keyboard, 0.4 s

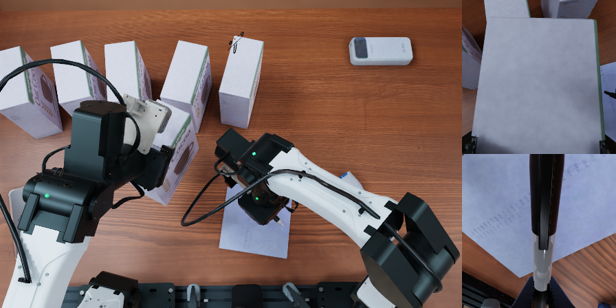R 74 821 148, 10 98 -15, 71 4 70, 10. L -136 645 228, 27 79 54, 90 -1 -44, 61. Camera 911, -1 95 31, 100 1 0

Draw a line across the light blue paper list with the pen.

R> a20 r2 s7 i1 q17 j18 x10 L> x41
